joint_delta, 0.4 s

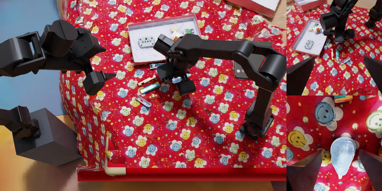R joints 3 107 68 -49 2 -53, 202 -146 22, 4 1 -100, 96 29 4, 61. L joints 2 70 74 -45 1 0, 131 87 285, 27 -70 -66, -93 -38 2, 86. Camera -217 -28 934, 35 2 -94, 0 -100 -2

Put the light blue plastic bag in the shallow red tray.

R499502500504501495459
